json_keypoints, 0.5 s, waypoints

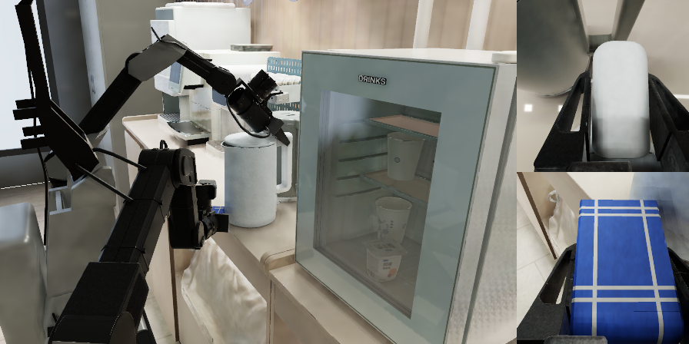R 325 185 28, 51 80 -32, 84 -54 0, 52. L 543 209 206, 71 4 -70, 6 -100 0, 32. Camera -4 -720 494, 43 84 -33, 89 -45 1
{"right": {"points": [263.7, 88.7, 65.8, 294.7, 204.0, 27.9, 355.3, 165.3, 28.0]}, "left": {"points": [457.1, 203.8, 290.2, 544.3, 182.7, 206.3, 541.2, 235.0, 206.2]}}

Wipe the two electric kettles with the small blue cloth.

{"right": {"points": [254.7, 89.7, 105.6, 300.6, 191.9, 59.8, 326.7, 175.6, 59.8]}, "left": {"points": [451.9, 200.3, 274.1, 531.5, 194.4, 184.0, 530.7, 214.4, 184.1]}}
